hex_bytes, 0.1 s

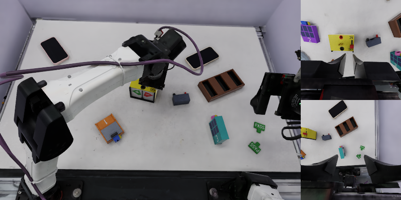R 341 448 219, 5 72 69, 100 -1 -7, 95. L 24 569 341, 7 89 45, 97 4 -24, 27. Camera 698, 3 90 44, 100 -3 0

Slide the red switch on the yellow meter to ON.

8008008008008008000008047FC8027F98007FCBAD
